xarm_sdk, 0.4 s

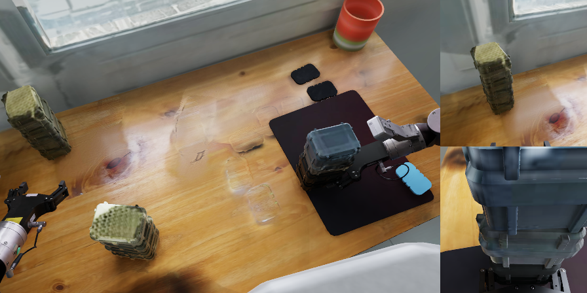R 356 -275 32, 9 88 -47, 99 -11 -1, 62. L 469 336 124, 80 -21 -57, -26 -96 -1, 71. Camera 110 73 799, 44 -14 -88, -31 -95 0
right.set_servo_cartesian([355.9, -274.9, 31.7, -178.9, -62.0, 82.7])
right.set_gripper_position(750)
left.set_servo_cartesian([469.5, 336.2, 124.2, -178.8, -55.6, -16.2])
left.set_gripper_position(850)

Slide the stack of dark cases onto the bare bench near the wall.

right.set_servo_cartesian([399.2, -259.8, 32.8, -179.1, -62.3, 74.9])
right.set_gripper_position(262)
